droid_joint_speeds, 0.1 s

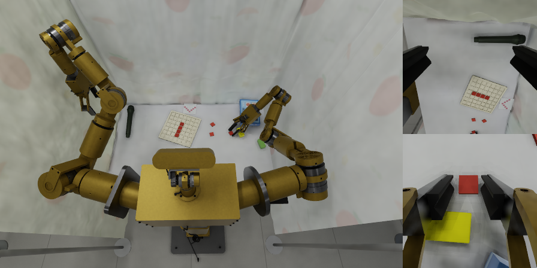R joints -54 82 133 -61 7 121 -133, 446 -246 17, -26 56 -79, 91 42 0, 35. L joints -35 108 -152 -64 114 134 -40, 404 467 392, 0 3 -100, 100 2 0, 91. Camera -200 -48 1248, 46 0 -89, -1 -100 -1

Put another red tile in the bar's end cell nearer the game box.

[0.01, 0.00, 0.02, 0.02, -0.01, 0.00, 0.03, 0.62, 0.00, 0.00, 0.00, 0.00, 0.00, 0.00, 0.00, 0.00]
